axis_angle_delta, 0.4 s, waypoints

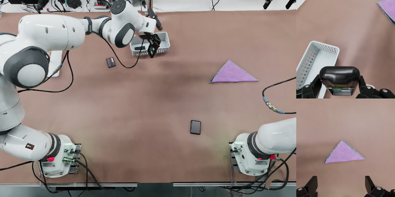R 538 -532 454, -10 -3 -99, -3 -100 3, 88. L 557 -14 212, 19 -44 -88, -91 -41 1, 70. Camera -98 28 1036, 35 0 -94, -1 -100 0

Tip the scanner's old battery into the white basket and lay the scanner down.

left position: -4.9 1.7 -2.2; rotation: 0.69 0.40 0.60 23.3; gripper: 2.9
